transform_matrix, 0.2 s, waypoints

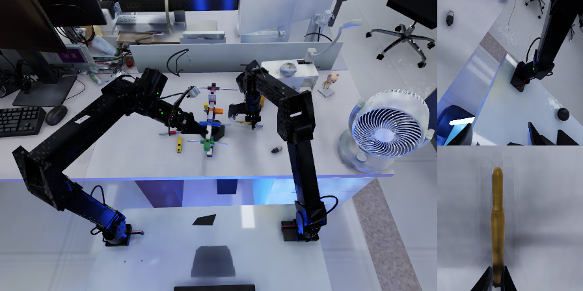R 438 -178 28, 0 -11 -99, 99 -11 2, 8. L 220 18 274, -17 -85 -50, -65 -28 71, 41. Camera -195 -25 835, 54 0 -84, -3 -100 -1
right matrix: 0.111 0.994 0.004 0.438 0.988 -0.109 -0.107 -0.178 -0.106 0.016 -0.994 0.028; gripper: 0.008
left matrix: 0.742 -0.647 -0.174 0.220 -0.447 -0.285 -0.848 0.018 0.499 0.707 -0.500 0.274; gripper: 0.041

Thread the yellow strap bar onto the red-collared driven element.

right matrix: 0.118 0.993 -0.014 0.435 0.986 -0.119 -0.114 -0.179 -0.115 0.000 -0.993 0.020; gripper: 0.000
left matrix: 0.743 -0.647 -0.174 0.220 -0.446 -0.284 -0.849 0.018 0.500 0.708 -0.499 0.274; gripper: 0.042
